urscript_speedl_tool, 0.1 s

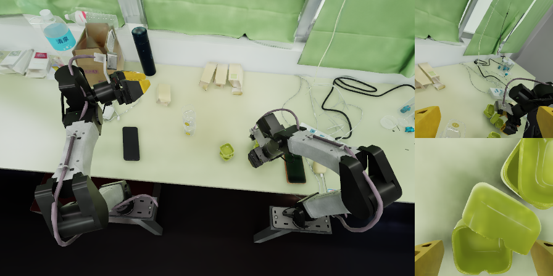R 235 829 371, -5 98 20, 88 -5 47, 73. L -176 518 471, 90 0 43, 37 -52 -77, 79. Camera 852, 2 88 48, 100 -2 0

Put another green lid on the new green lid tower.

speedl(in_tool([0.002, 0.004, -0.006, 0.00, 0.00, 0.00]), a=5) # right
rq_move(61) # right
speedl(in_tool([0.000, 0.000, 0.000, 0.00, 0.00, 0.00]), a=5) # left
rq_move(42) # left
